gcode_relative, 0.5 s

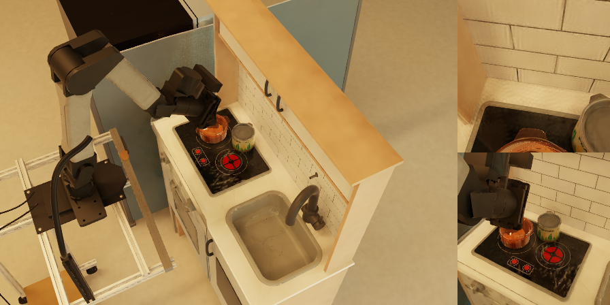R 393 73 80, 77 14 -62, 18 -98 0, 20. Camera 24 -766 1139, 27 54 -80, 89 -45 0

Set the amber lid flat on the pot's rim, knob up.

G91 G1 X5.4 Y6.7 Z-6.6 A-0.4 B0.7 C0.9 S6.1
